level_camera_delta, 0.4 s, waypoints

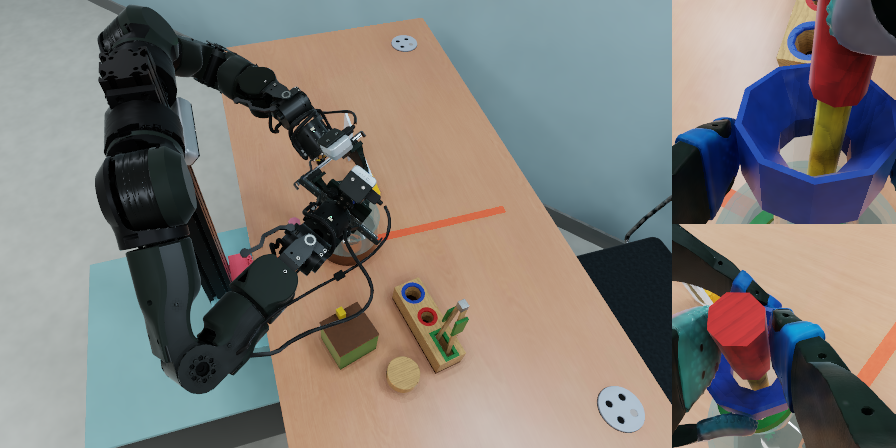R 42 647 526, 46 30 84, 78 33 -54, 16. L 37 694 554, 62 53 -58, -75 17 -64, 50. Camera 922, 0 82 57, 100 0 0

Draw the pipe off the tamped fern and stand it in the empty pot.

R510438482503502496484 L500500500500500500458
